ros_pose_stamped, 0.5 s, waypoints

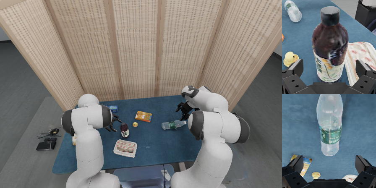R 546 -274 166, -10 49 -87, -98 -20 0, 85. L 453 233 123, -24 -83 -51, -96 28 0, 85. Camera -121 -5 1103, 70 5 -71, 4 -100 -3
right_pose: {position: {x: 0.5456, y: -0.2740, z: 0.1655}, orientation: {x: -0.749, y: 0.610, z: 0.200, w: 0.162}}
right_gripper: {position: 0.0846}
left_pose: {position: {x: 0.4526, y: 0.2332, z: 0.1233}, orientation: {x: 0.521, y: -0.695, z: 0.297, w: 0.397}}
left_gripper: {position: 0.0848}

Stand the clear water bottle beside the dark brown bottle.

right_pose: {position: {x: 0.5485, y: -0.2959, z: 0.1175}, orientation: {x: -0.748, y: 0.613, z: 0.197, w: 0.161}}
right_gripper: {position: 0.0849}
left_pose: {position: {x: 0.4632, y: 0.2677, z: 0.1473}, orientation: {x: 0.523, y: -0.693, z: 0.299, w: 0.396}}
left_gripper: {position: 0.0847}
